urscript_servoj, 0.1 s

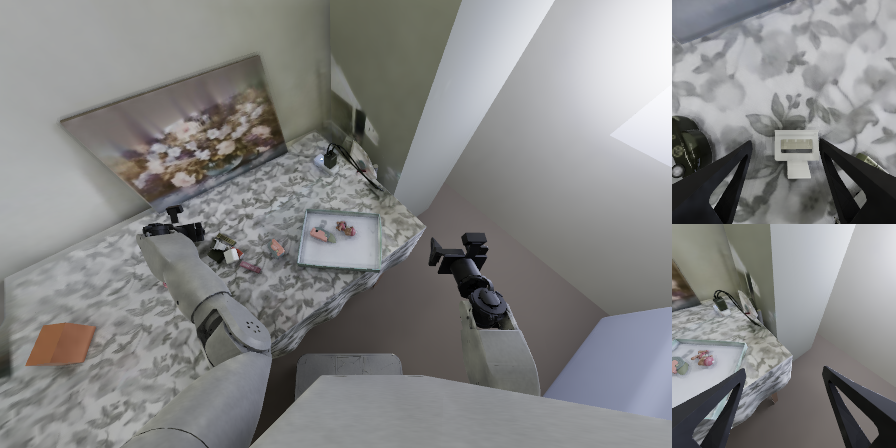R joints 30 -4 -4 125 -4 -27 0, 449 -259 220, 93 -2 -36, -2 -100 2, 89. L joints 23 1 53 -66 -58 39 48, 574 607 25, 49 11 -87, 22 -98 -1, 79. Torso joints -213. Base. Head 0 60. Camera 161 60 825, 50 0 -87, 0 -100 0
servoj([0.5273, -0.0706, -0.0636, 2.1873, -0.0763, -0.4656, -0.0040]) # right
rq_move(3) # right
servoj([0.4014, 0.0246, 0.9221, -1.1557, -1.0186, 0.6788, 0.8350]) # left
rq_move(30) # left
set_torso([-0.213])
set_base([0.000, 0.000, 0.0000])
set_head([0.0000, 1.0536])

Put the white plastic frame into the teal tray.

servoj([0.4103, 0.0246, 0.9221, -1.1296, -1.0135, 0.6714, 0.8267]) # left
rq_move(142) # left
set_base([0.000, 0.000, -0.0001])
